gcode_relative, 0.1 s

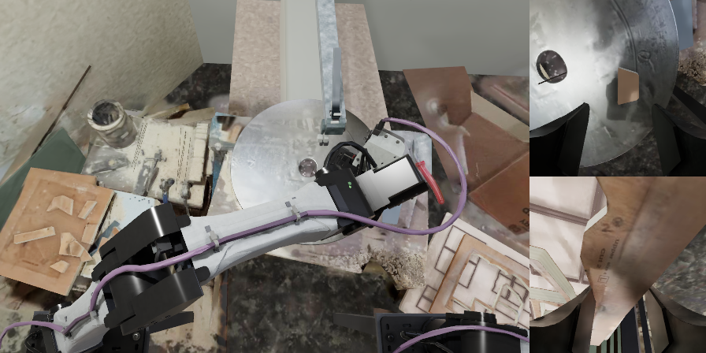R -45 -617 -330, -3 -6 -100, -97 24 2, 51. L 252 -156 58, 51 -25 -82, -48 -88 -3, 66. Camera 55 1 738, 32 0 -95, 1 -100 0

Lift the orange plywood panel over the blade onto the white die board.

T1 G91 G1 X-0.1 Y-0.4 Z-1.9 A0.0 B0.0 C0.0 S19.7
T2 G91 G1 X0.0 Y0.0 Z0.0 A-0.2 B0.0 C-0.1 S66.2
